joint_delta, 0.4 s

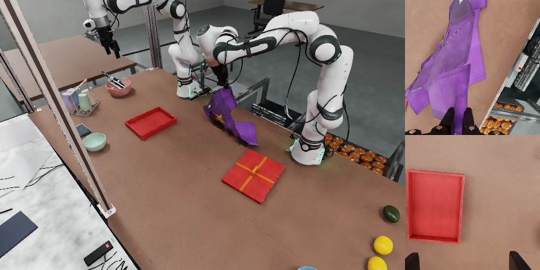R joints 5 0 -7 -89 0 83 -6, 522 -538 474, -11 -1 -99, 9 -100 0, 90. L joints -49 5 -11 -100 -18 86 8, 181 50 374, -44 9 -90, -84 -41 37, 11. Camera 1082 759 972, -54 -54 -64, -71 71 0

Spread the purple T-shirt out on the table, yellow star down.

L524521521465505544590489
